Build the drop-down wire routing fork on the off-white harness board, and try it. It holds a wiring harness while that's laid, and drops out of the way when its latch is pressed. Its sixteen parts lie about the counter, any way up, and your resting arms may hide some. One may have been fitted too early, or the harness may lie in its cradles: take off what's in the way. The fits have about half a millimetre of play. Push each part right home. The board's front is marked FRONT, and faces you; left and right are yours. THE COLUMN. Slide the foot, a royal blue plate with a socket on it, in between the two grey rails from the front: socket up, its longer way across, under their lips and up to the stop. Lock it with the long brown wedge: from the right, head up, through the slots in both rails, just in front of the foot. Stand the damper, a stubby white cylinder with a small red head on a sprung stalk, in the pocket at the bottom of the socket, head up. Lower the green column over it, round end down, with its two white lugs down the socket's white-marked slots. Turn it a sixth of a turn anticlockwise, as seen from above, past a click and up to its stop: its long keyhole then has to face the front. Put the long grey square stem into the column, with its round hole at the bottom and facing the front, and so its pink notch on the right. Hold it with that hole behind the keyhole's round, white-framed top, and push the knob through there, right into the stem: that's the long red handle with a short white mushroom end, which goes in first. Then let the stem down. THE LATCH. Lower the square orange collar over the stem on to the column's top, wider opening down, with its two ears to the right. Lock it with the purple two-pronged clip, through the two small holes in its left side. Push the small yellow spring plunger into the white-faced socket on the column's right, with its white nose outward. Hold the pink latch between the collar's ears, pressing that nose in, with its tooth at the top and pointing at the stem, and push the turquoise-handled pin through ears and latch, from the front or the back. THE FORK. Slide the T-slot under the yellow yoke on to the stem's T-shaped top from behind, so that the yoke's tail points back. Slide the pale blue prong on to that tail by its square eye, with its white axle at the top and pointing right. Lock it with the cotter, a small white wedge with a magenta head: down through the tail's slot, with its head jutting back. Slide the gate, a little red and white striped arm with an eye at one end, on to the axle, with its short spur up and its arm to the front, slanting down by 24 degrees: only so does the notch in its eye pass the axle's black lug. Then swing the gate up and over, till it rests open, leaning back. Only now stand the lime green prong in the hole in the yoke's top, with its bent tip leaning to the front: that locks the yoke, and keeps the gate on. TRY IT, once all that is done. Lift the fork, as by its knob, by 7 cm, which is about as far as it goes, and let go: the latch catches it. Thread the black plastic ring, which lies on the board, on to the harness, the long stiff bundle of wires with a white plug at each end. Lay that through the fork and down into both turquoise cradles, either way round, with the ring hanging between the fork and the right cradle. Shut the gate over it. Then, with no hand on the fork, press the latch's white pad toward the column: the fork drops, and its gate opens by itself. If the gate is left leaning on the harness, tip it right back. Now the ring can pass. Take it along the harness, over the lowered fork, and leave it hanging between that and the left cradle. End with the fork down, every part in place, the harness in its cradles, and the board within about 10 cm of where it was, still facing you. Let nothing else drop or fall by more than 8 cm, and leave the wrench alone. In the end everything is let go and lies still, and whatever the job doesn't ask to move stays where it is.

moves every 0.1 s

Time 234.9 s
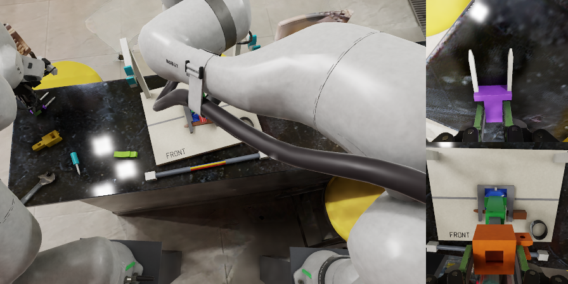C571 R489667352499600500596500528044e558573258 L350730357485597479581499441018e404591291

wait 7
R500500500
R500509501
R499519501
R500525500
R500526500
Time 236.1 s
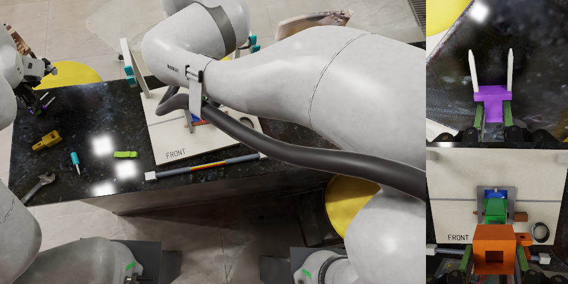C571 R489672352499600501596501528044e558574258 L350730357485597479581499441018e404591291

R500523500
R500514500
R500507500
R500502501
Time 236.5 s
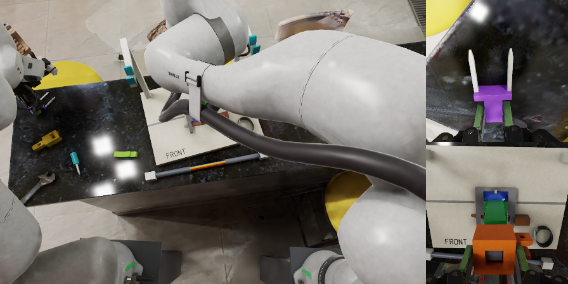C571 R489677352499600500596500528044e557574260 L350730357485597479581499441018e404591291

R500500501
R500501500
hold
R500502500
R500502500
R500502500
R500502500
R500503500
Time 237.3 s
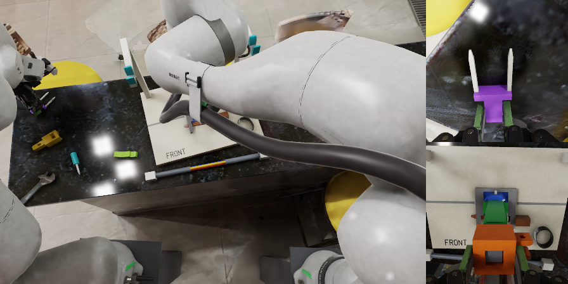C571 R489678352499600501596501528044e557574260 L350730357485597479581499441018e404591291

R500504500
R500504500
R500504500
R500504500
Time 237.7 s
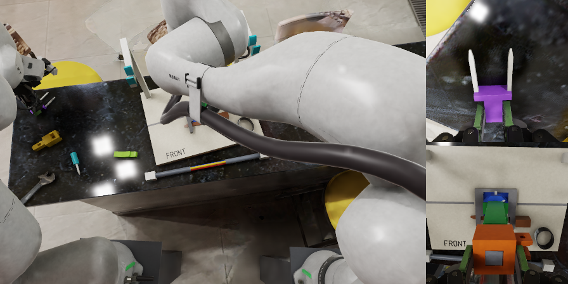C571 R489679352499600501596501528044e556575260 L350730357485597479581499441018e404591291

R500504500
R500504500
R500504500
R500505500
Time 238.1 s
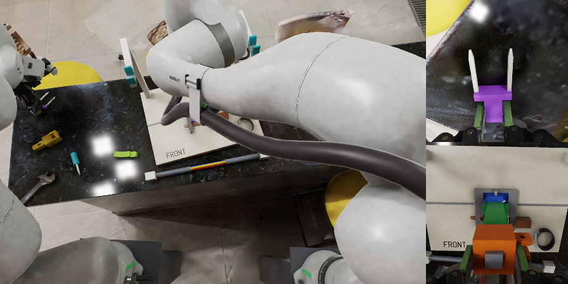C571 R489680352499600501596501528044e556575261 L350730357485597479581499441018e404591291

R500506500
R500504500
R500503500
hold
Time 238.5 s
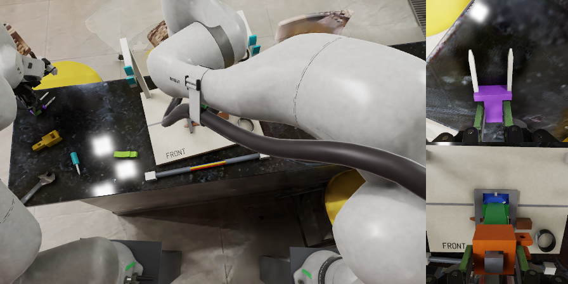C571 R489681352499600501596501528044e556575261 L350730357485597479581499441018e404591291

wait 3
R500504500
R500508500
R500511500
R500512500
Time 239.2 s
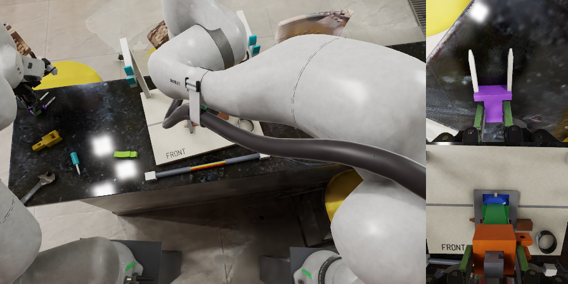C571 R489683352499600501596501528044e556575261 L350730357485597479581499441018e404591291

R500511500
R500510500
R500509500
R500508500
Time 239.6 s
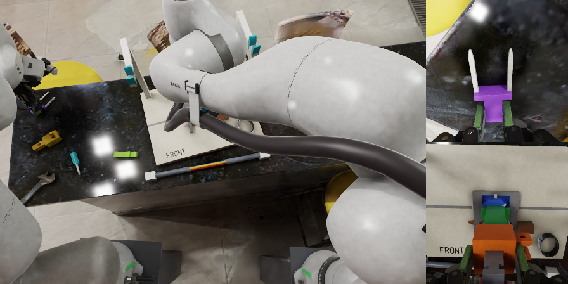C571 R489687352499600500596501528044e555576262 L350730357485597479581499441018e404591291

R500506500
R500503500
hold
hold
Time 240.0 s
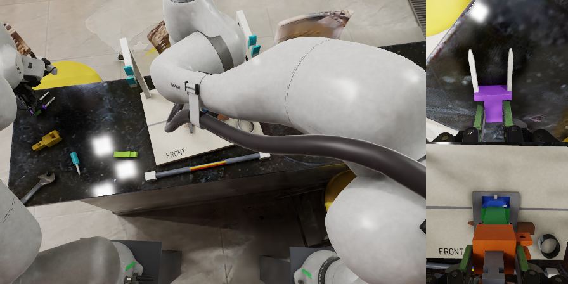C571 R489687352499600501596501528044e555576263 L350730357485597479581499441018e404591291

R500501500499501499514 L501485500
R500501500499501499513 L502470500
R500501500499500499513 L503468499
R500501500499500499507 L510461497500502499490
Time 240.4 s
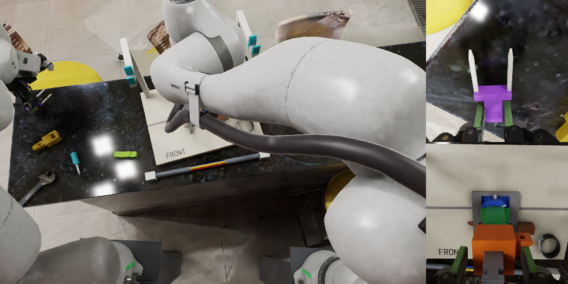C571 R489688352500600500596500527057e555576263 L349723357485597479581499441018e405588288

L518460494499503498490
L525458492499504497490
R499498500 L523468491500504498490
R499484500 L533463488499506496490
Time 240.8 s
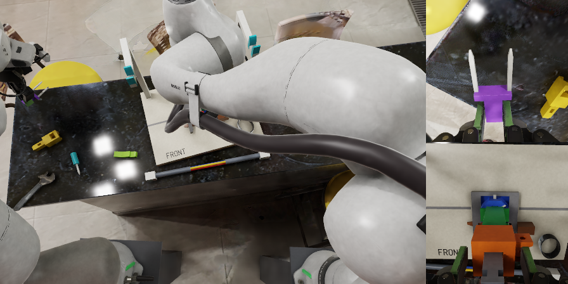C571 R489688352500600500596500527057e555576263 L354712357486597478579497438018e408582282

R499470500 L543457483498508495490
R504465497 L547456483499508494490
R509464493 L547458484500507495490
R514467490 L544463483500507496490
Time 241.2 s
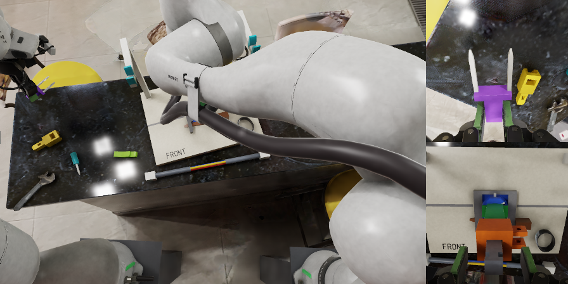C571 R489680353500600500596500527057e556575261 L366699355490597477574492433018e413576274

R515475490 L533475485500505497490
R520481488 L532477487500505497490
R525486485499498500500 L533477488500504497490
R530488482 L537474489500505497490
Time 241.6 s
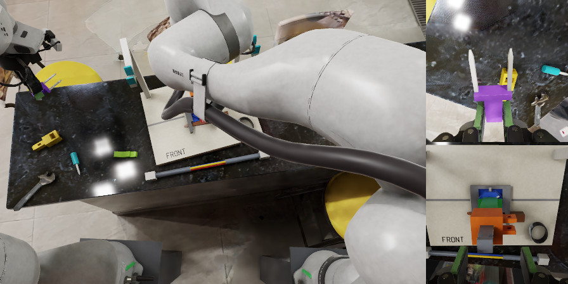C571 R492674352501600500597499526057e558573258 L375691352492597477570489429018e416572267

R527491483499497500500 L531479491500504498490
R531491480499496500500 L532477492500504498490
R535491477499495499500 L533476492500504499490
R539491475499494499500 L536474492501504498490
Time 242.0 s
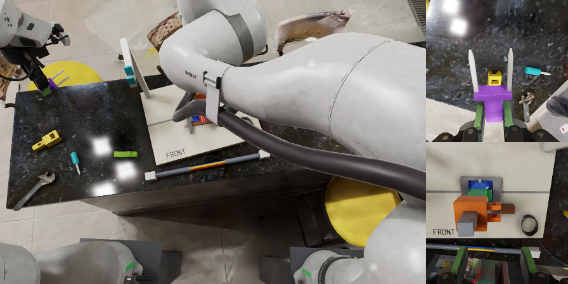C571 R499672349502600499596498527057e562571254 L385683351493597476566487426018e419570261

R534492477499495500500 L530479493501503499490
R536493476499495500500 L531478493501503499490
R539494475498494500500 L532477493501503499490
R542495473498494500500 L536475493501503499490
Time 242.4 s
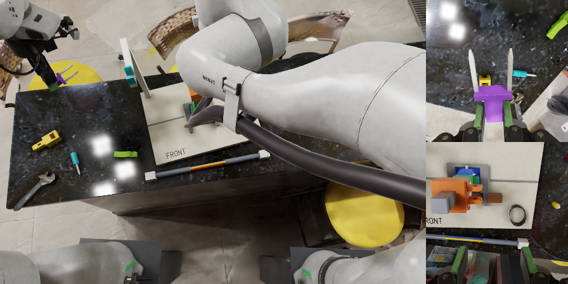C571 R508671345503600498595498530057e566569249 L394675351494597477563486424018e422568256

R536495476499495500500 L529480494
R538495475499495500494 L530479495501502500490
R542496472499494500494 L531478496501502501490
R548497470499494500500 L536475497501502501490
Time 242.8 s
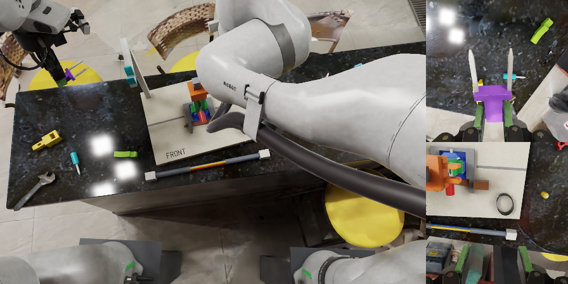C571 R518670341504600497595497532051e571567243 L404668349494597477559485420018e424567251

R541497474499494500500 L530479498
R542497474499494500500 L531477499501500501490
R544498474499494500500 L531476500501500501490
R548499473499494500500 L535473501501500501490
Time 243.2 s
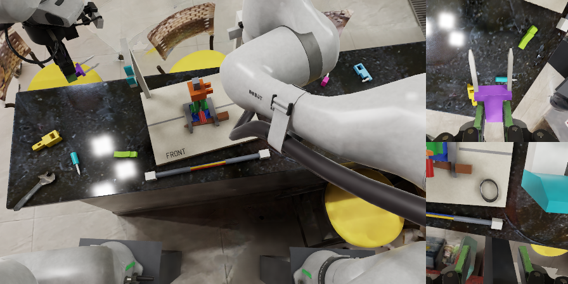C571 R530670336506600496593496535051e575566236 L414661349494597478556485418018e426566247

R540499477499495500500 L528479502
R541500478499494501500 L529479502501500501490
R543500479499493501500 L529479502
R548501479498493500500 L532476503501500501490
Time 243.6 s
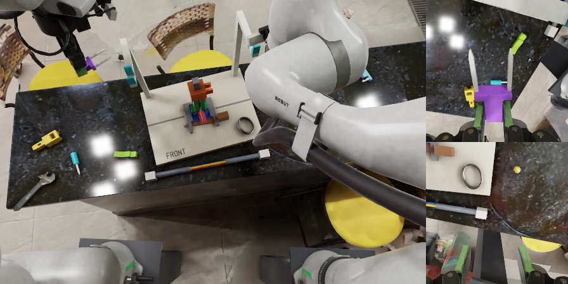C571 R542670333508600495592495538051e579565231 L423654348494597478553485417018e427566245

R537501482499494501500 L524482503
R537502483499494501493 L526482503502500502490
R539503484499494501493 L528481503
R545504485499493500495 L533478503501500502490
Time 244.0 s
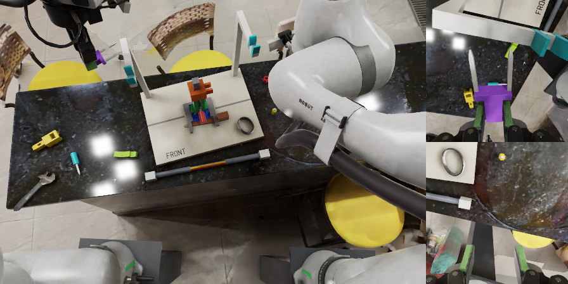C571 R554671331509599494591494541044e582565227 L431648349492598479551486415018e428566244

R538503486499494501500 L528482503
R539504488499494501500 L530482503502500502490
R540505489498494501500 L532483503502500502490
R545506491498493501500 L536481503502501502490
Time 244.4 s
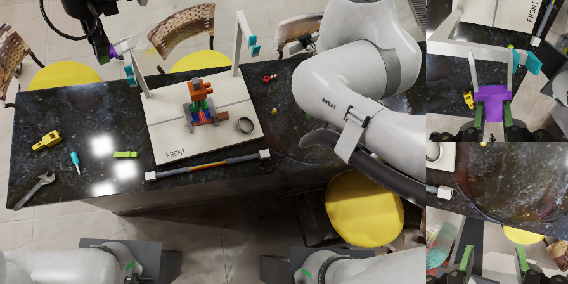C571 R566672330511599493589493544045e584565225 L440642349491598481548487413018e429566244

R536505491499494501500 L530484503
R537506494499494501495 L533488503502502502490
R537507496499494501495 L537493503502503503490
R542509499499493501500 L542495503502504503490
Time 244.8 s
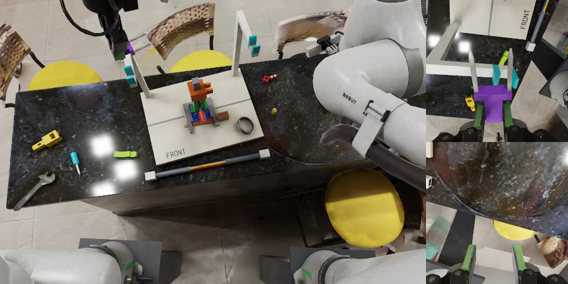C571 R578674330513599491588493547040e585566225 L451637348489598483543489410018e430566244

R534509499499494502500 L535497504502502503490
R535511502499494502500 L527512505502503504490
R536513506499494502500 L520526505502503505490
R541515510500494501500 L517538506503504506490
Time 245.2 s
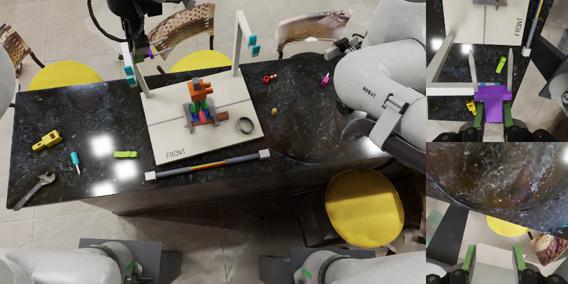C571 R590676330513599489587494550040e586566226 L460639346486598484538490408018e432566244

R534513510500494501500 L513536508504503506490
R535513512500494501500 L507539507505503505490
R537513513500494501500 L501541507505503505490
R542514514499494501500 L498544506505502504490
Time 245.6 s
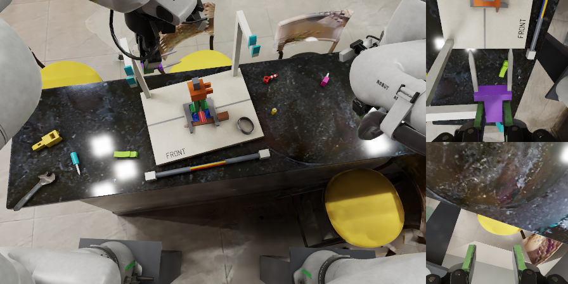C571 R601680332514598488585495552040e586566230 L462649346481597485534492406018e433566245

R535512512500495501500 L497537506505502504490
R536514513500495501500 L497537506505502504490
R538515513500494500500 L498538506505502504490
R543516513499494500500 L498542505506502504490
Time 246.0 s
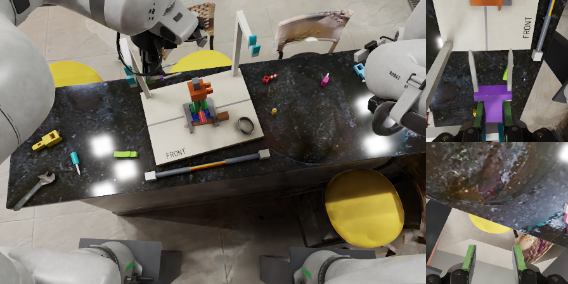C571 R612683334514598486584495554040e586566236 L461659345479597486531493405018e433566246

R536514512499494500500 L499536505505502503490
R537515512499495501500 L499535505505501503490
R539517513500494501500 L499534505505501503490
R542519513500494501500 L499536506505501503490
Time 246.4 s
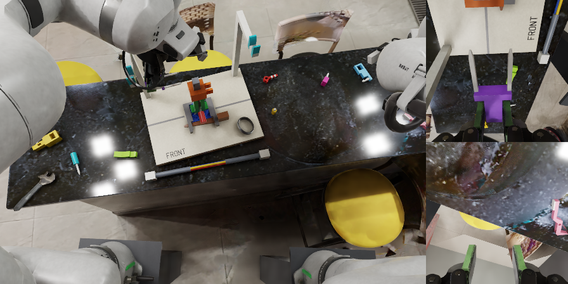C571 R624687336516597485582495557040e586567244 L460668345477596488529495404018e433566247

R534516512500495501500 L500531506505501502490
R534518512500496502500 L501530506504500502490
R535519513500496503500 L501529506504499501490
R540522513500496503500 L501530506504499501490
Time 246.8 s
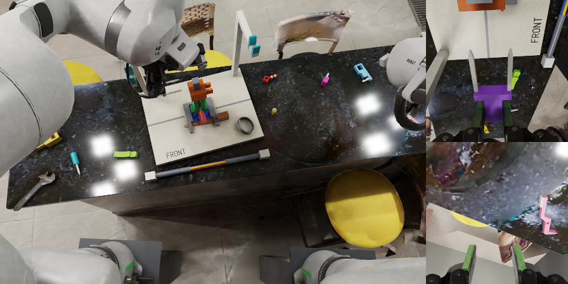C571 R635692338517597483580496559040e586569251 L460675344476596488528495404018e433567249

R534518511500497502500 L501526506504499501490
R535520511500496502500 L501527506504499501490
R536522512501496502500 L501528506504499501490
R540524513501496502500 L501531506504499501490
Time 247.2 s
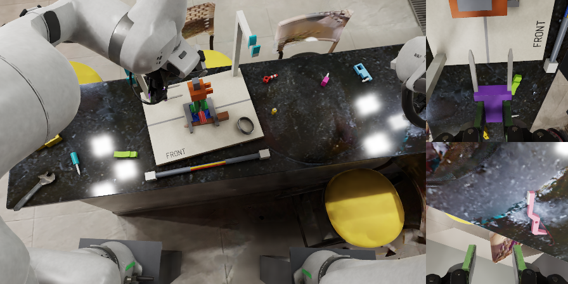C571 R645697339517597481579497561040e586572260 L460681344476596488528495404018e434567251

R534520511501497502500 L501527506504499501490
R535522511500496502500 L505521508504499501490
R536524511500496502500 L509516509504499501490
R538526511501496502500 L512513510505499501490
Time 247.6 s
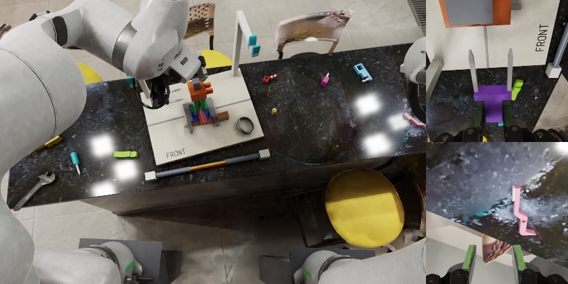C571 R655703340517596480578499563040e588576269 L460686344476596488528495404018e434567253

R533523510501496502500 L512511510504499501490
R528524509501497502500 L510509510504499501490
R522523509502497502500 L507507510504499501490
R517521509502497502500 L506506511504499501490
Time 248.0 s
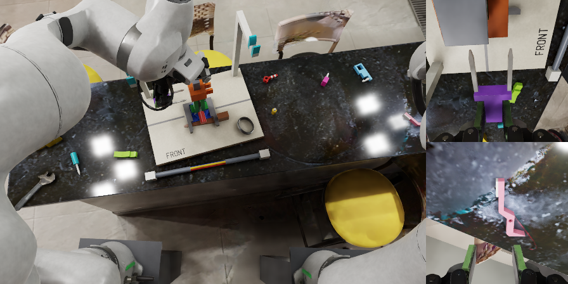C571 R664709341518596478577500564040e590581276 L462687344476596488528495404018e434568254

R514519508503497502500 L505506510504499501490
R512516508503498502500 L505506510504499501490
R510513507503498502500 L505506508503500500490
R508511507503498502500 L504504505
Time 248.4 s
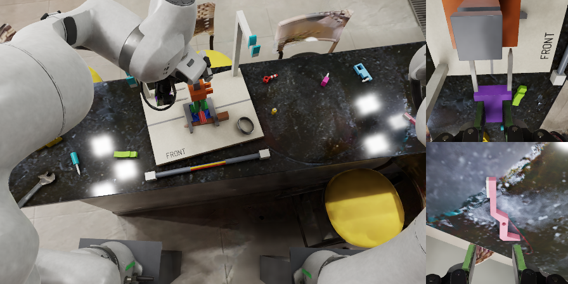C571 R667714341519596478577500564040e592584279 L463688346475596491528498404018e434568255

R507510507503498502500 L502502503
R507510507503498502500
R507511507504498503500e511505503
R506509506504498503500e510504502
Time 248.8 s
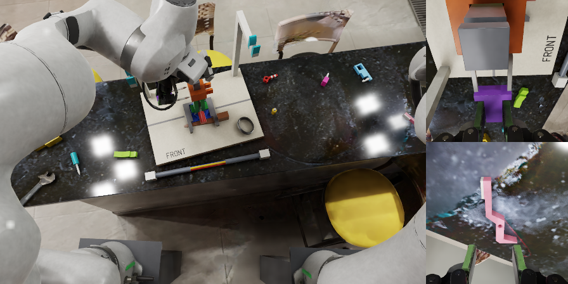C571 R669716341519596478576500564040e593586281 L463688346475597492528499404018e435568256

R504507506504499502500
R503504505503499502500
R501502506503498502500
R500502506503498502500
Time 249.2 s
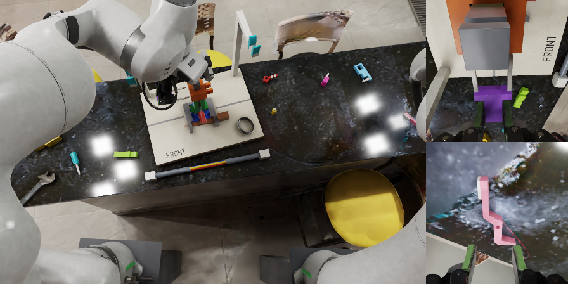C571 R670717341518596478576500565040e594586281 L463688346475597492528499404018e435568256

R500502505503498502500
R501502504503499502500
R501502502
R500501501
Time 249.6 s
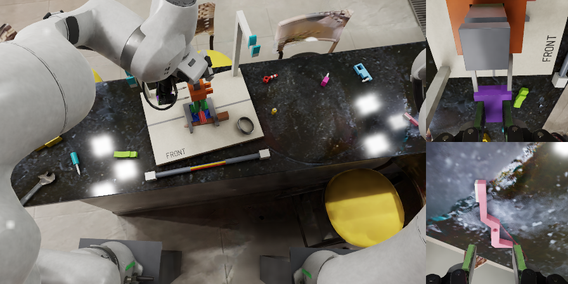C571 R670717342517597480576500565040e595586281 L463688346475597492528499404018e435568256

hold
hold
hold
hold
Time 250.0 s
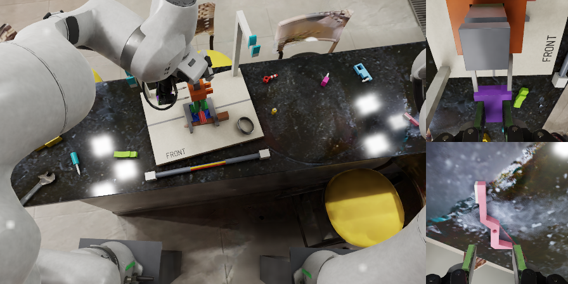C571 R670717343517597481576500565040e595587281 L463688346475597492528499404018e435568256

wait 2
R502510497 L500499500
R504519495 L501499500
R504520494 L501499500500500501490
R505522493
R504520494 L502500500
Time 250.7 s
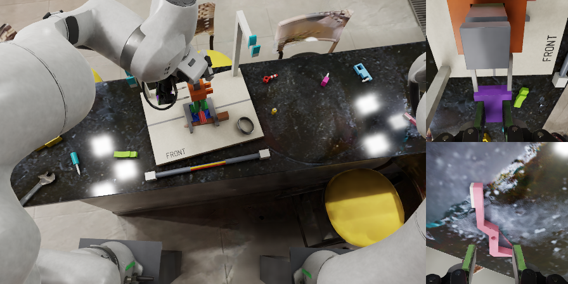C571 R671723341517597481576500565040e596589284 L463688346475597492528499404018e435568256

R503518495 L502500500
R502513496 L502500500
R501511496 L502500500
R501509497 L502500501
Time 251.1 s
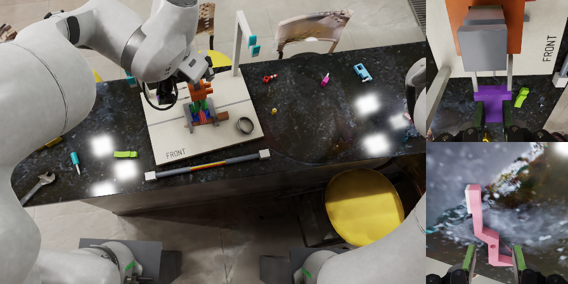C571 R672727340517597480576500565040e597591286 L464688346475596492528499404018e435568256

R500509497 L502500501
R500506498 L502500501
R500504498 L502500501
L503501501
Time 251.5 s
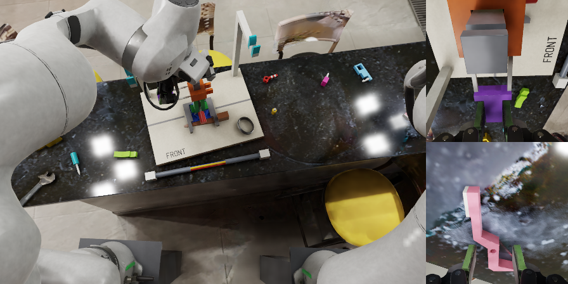C571 R673729340517597480576500565040e597592286 L464688347475596493528500404018e435568256

L503501501
L505502501
L506502502
L505501501
